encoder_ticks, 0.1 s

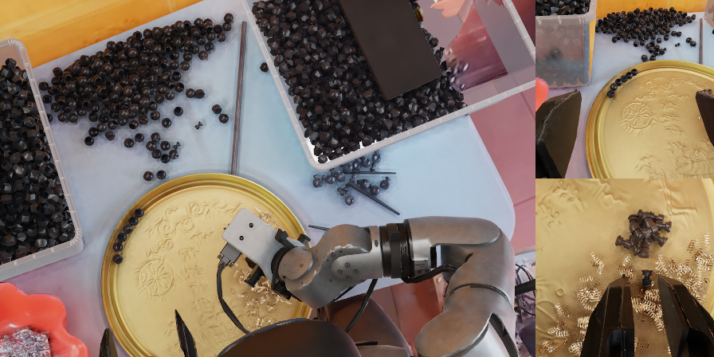R joints -36 -32 65 -15 81 37 -53, 203 -17 25, 41 28 -87, 54 -84 -2, 19. L joints 56 14 -6 -44 -4 -3 -4, 156 148 137, 94 -11 -32, -12 -99 0, 80. Camera 100 8 1027, 19 -8 -98, -38 -93 0
1636,1682,2786,1873,2967,2470,1449,19,2685,2202,1984,1545,2000,2009,2003,80

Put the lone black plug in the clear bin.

1631,1686,2787,1888,2960,2469,1458,16,2685,2202,1984,1545,2000,2009,2003,80
